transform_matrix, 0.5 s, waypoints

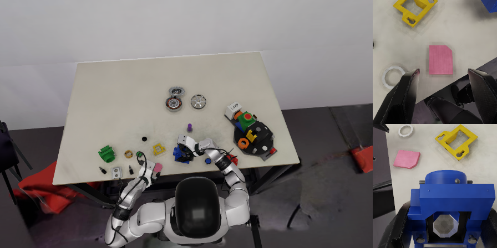R 305 45 50, 8 78 -62, 96 -22 -16, 64. L 225 167 50, 63 -33 -71, -46 -89 1, 50. Camera -100 35 1049, 49 -3 -87, -5 -100 0
right matrix: 0.262 0.962 0.077 0.305 0.585 -0.222 0.780 0.045 0.767 -0.160 -0.621 0.050; gripper: 0.064
left matrix: 0.629 -0.455 0.630 0.225 -0.318 -0.890 -0.326 0.167 0.709 0.005 -0.705 0.050; gripper: 0.050

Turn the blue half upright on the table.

right matrix: 0.106 0.989 0.107 0.307 0.694 -0.150 0.704 0.041 0.712 -0.001 -0.702 0.039; gripper: 0.049
left matrix: 0.632 -0.452 0.629 0.225 -0.316 -0.892 -0.323 0.168 0.707 0.006 -0.707 0.049
